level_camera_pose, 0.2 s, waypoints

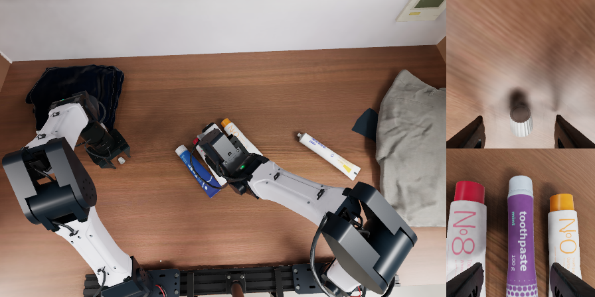R -9 718 283, -18 77 61, 78 -26 56, 48. L -325 777 266, 14 98 -16, 75 0 67, 51. Camera 796, -1 93 36, 100 1 0
R498680321482577561578474556048 L419694316514598484575500567051

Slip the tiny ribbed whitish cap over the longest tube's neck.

R514673325475582552570478568056 L420695315515597483575501567051
